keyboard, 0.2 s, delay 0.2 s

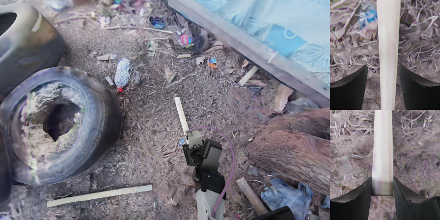R 155 662 -244, -21 46 87, 97 -2 24, 30. L 106 641 -85, -12 93 34, 96 3 26, 48. Camera 719, -5 98 21, 100 5 0

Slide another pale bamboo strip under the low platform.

R> d4 r1 w25 e3 j1 x30 L> a20 r4 s11 q4
